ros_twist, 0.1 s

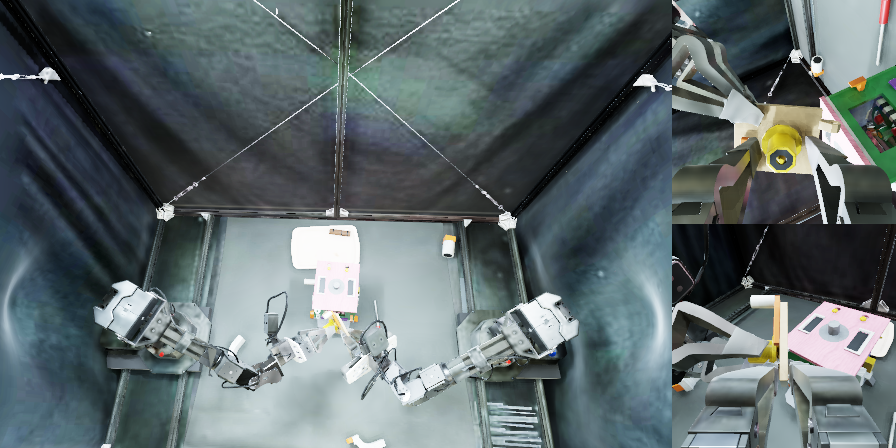R -12 -26 235, 68 61 -41, 61 -78 -16, 6. L -4 15 221, 60 -78 -16, 22 36 -91, 35. Camera -212 12 1254, 44 -1 -90, 2 -100 2

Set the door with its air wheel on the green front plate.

right_twist: {linear: {x: -0.002, y: -0.002, z: -0.004}, angular: {x: 0.00, y: 0.00, z: 0.00}}
right_gripper: {position: 0.000}
left_twist: {linear: {x: -0.005, y: 0.001, z: 0.003}, angular: {x: -1.04, y: 1.38, z: 0.24}}
left_gripper: {position: 0.036}
